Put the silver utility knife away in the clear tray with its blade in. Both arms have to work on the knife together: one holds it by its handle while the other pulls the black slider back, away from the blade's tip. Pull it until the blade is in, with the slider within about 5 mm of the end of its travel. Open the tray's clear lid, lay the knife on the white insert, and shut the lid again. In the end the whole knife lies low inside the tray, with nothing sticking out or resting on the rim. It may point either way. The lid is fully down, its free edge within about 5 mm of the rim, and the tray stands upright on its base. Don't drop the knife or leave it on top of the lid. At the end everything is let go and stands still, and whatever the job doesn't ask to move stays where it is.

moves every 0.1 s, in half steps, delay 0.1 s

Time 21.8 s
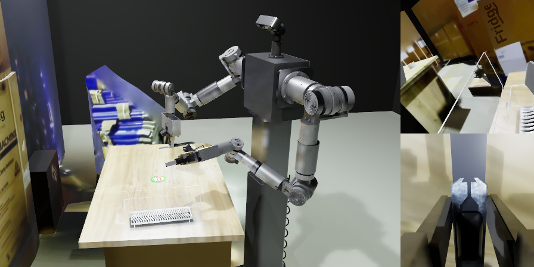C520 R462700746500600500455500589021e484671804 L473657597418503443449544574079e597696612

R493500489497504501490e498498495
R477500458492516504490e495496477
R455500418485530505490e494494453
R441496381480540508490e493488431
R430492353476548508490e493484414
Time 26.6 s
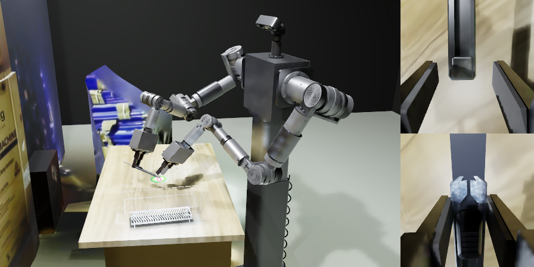C520 R427695672466589469538543582021e485658761 L455696658434575491539544581035e557678619

L497506501
L498506499
L498504499
L498504499
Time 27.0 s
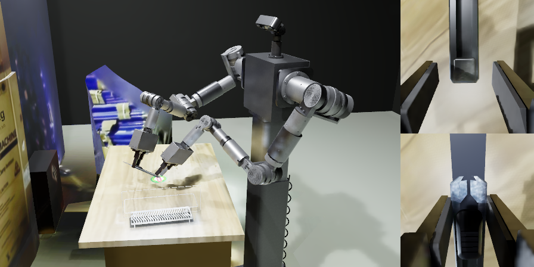C520 R427695672466589469538543582021e485658761 L455697658434575491539544581035e558678619

L497504501
L496504501
L496502499
L496502499
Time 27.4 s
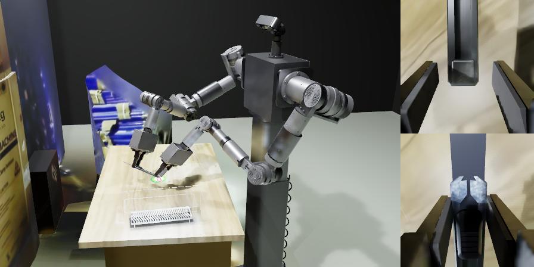C520 R427695672466589469538543582021e485658761 L454698658434575491539544581035e558678619

L496504499
L498504499
hold
L498502499500500500495
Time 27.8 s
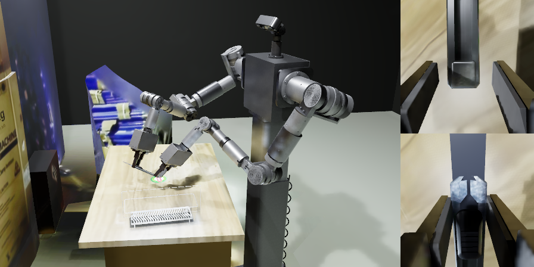C520 R427695672466589469538543582021e485658761 L454699658434575491539544581035e558678619

L496504501500500500495
L498502499
hold
hold
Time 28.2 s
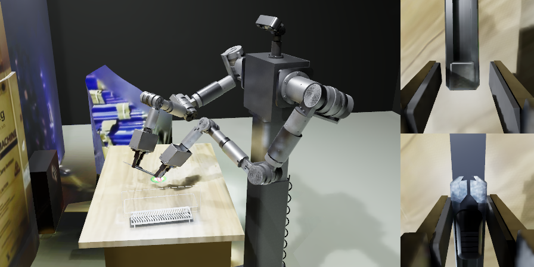C520 R427695672466589469538543582021e485658761 L453699658434575491539544581031e558678619

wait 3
L500502500500500500469
L500500500500500500469
L500500500500500500480
L500500500500500500480
